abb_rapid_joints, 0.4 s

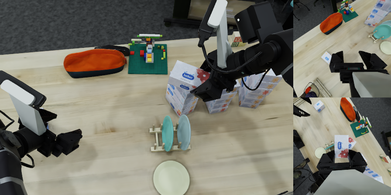R joints 13 92 97 -69 -27 -42, 348 -81 244, 28 53 -80, 88 -47 -1, 55. L joints 33 73 58 -53 43 64, 300 291 164, 59 -42 -69, -61 -79 -5, 80. Camera 19 90 768, 49 -5 -87, -11 -99 0
T_ROB_R: MoveAbsJ [12.8,92.5,97.4,-68.8,-27.0,-42.5], vmax, fine, tool0;
T_ROB_R: g_MoveTo 54.8;
T_ROB_L: MoveAbsJ [32.7,72.8,57.9,-53.2,42.6,63.6], vmax, fine, tool0;
T_ROB_L: g_MoveTo 79.7;

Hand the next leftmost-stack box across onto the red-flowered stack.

T_ROB_R: MoveAbsJ [13.0,90.8,95.4,-63.0,-12.9,-18.9], vmax, fine, tool0;
T_ROB_R: g_MoveTo 42.2;
T_ROB_L: MoveAbsJ [43.8,74.7,39.8,-18.6,35.1,37.1], vmax, fine, tool0;
T_ROB_L: g_MoveTo 80.4;
